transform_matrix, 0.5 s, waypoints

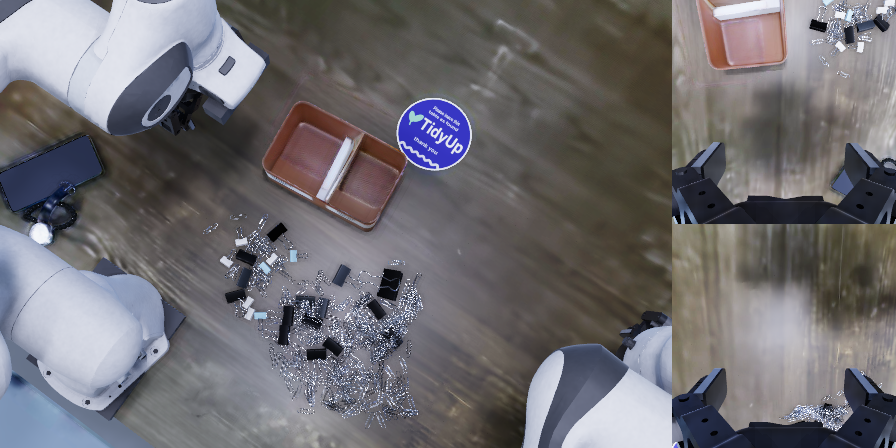R 333 -299 307, -1 0 -100, -100 -1 1, 85. L 331 317 312, -2 2 -100, -100 -1 2, 85. Camera 156 -9 1252, 14 10 -99, 57 -82 0
right matrix: 0.009 -1.000 -0.011 0.333 -1.000 -0.009 -0.003 -0.299 0.003 0.011 -1.000 0.307; gripper: 0.085
left matrix: 0.010 -1.000 -0.015 0.331 -1.000 -0.010 0.019 0.317 -0.019 0.015 -1.000 0.312; gripper: 0.085

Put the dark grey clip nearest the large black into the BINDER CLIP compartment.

right matrix: 0.023 -1.000 -0.012 0.326 -1.000 -0.023 -0.004 -0.258 0.003 0.012 -1.000 0.286; gripper: 0.050
left matrix: 0.010 -1.000 -0.015 0.330 -1.000 -0.010 0.019 0.351 -0.019 0.015 -1.000 0.315
